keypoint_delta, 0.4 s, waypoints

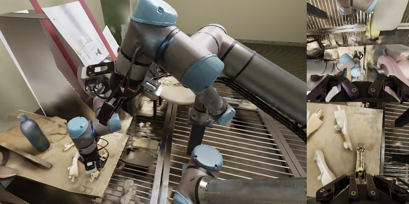R -287 742 419, 0 100 1, 99 0 -15, 28. L -133 321 356, -45 88 10, -26 -2 -96, 88. Camera 768, -1 62 79, 100 1 0

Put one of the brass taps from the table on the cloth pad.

R541422507527500497471500502 L500500500499500496501500504
